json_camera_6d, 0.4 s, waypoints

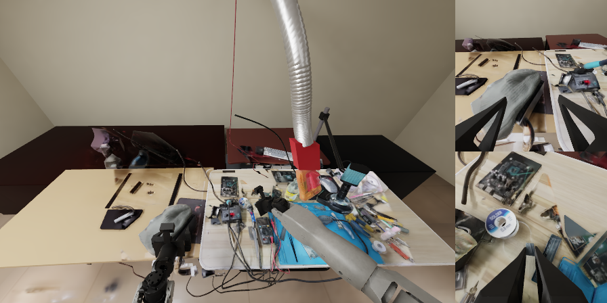R 169 303 875, -34 25 91, 86 -32 40, 15. L -207 320 622, -6 -26 96, 100 -1 6, 89. Base. Camera 812, 1 -78 -63
{"right": {"position": [0.169, 0.303, 0.875], "rotation": [-0.390, -0.915, 0.104, 0.857, -0.319, 0.405], "gripper": 0.015}, "left": {"position": [-0.207, 0.320, 0.622], "rotation": [0.005, -0.965, -0.262, 0.998, -0.009, 0.055], "gripper": 0.089}, "base": [0.000, 0.000, 0.000]}

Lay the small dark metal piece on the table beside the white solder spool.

{"right": {"position": [0.163, 0.314, 0.883], "rotation": [-0.389, -0.916, 0.097, 0.853, -0.319, 0.413], "gripper": 0.013}, "left": {"position": [-0.207, 0.320, 0.622], "rotation": [0.005, -0.965, -0.262, 0.998, -0.009, 0.055], "gripper": 0.089}, "base": [0.000, 0.000, 0.000]}
